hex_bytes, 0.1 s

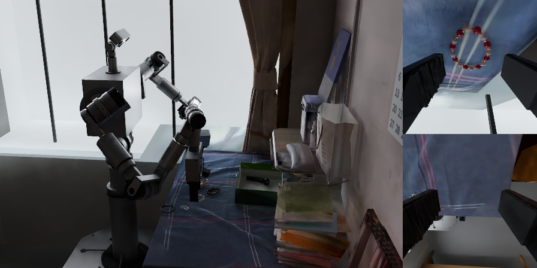R -22 709 1345, 2 100 4, -9 4 -100, 72. L -40 888 2124, -9 89 45, -98 -1 -18, 68. Camera 921, 0 34 94, 100 0 0

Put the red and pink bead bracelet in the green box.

80080080080080080000081C80682D7F97FB7F80C2
